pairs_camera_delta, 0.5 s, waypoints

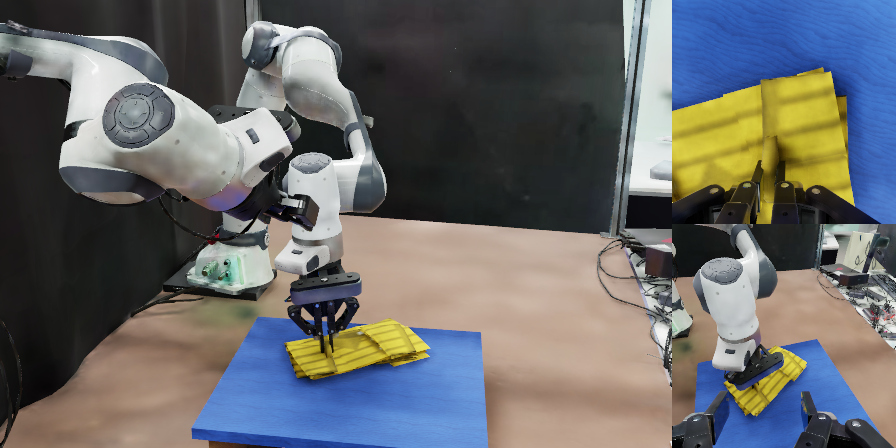R -66 -7 1012, 36 28 89, 90 14 -41, 62. L -18 223 1356, 7 94 33, -99 12 -12, 12. Camera 765, 0 -95 -31

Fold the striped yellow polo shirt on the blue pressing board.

R: position x=+0 y=+0 z=+0 rotation rx=+0.0 ry=+0.1 rz=+0.0 grip=-1 | L: position x=+3 y=+2 z=+0 rotation rx=-0.5 ry=-0.3 rz=-0.9 grip=-12
